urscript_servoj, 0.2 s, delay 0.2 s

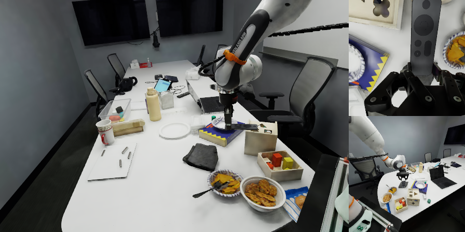R joints -4 12 -10 -137 0 147 -42, 480 -128 200, -4 -3 -100, -43 90 0, 46. Camera 109 562 630, 66 -62 -43, -72 -69 -10
servoj([-0.0651, 0.2051, -0.1813, -2.3860, 0.0069, 2.5669, -0.7344])
rq_move(121)

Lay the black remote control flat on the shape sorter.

servoj([-0.2321, 0.2722, -0.2790, -2.3437, 0.0236, 2.6166, -0.8796])
rq_move(238)
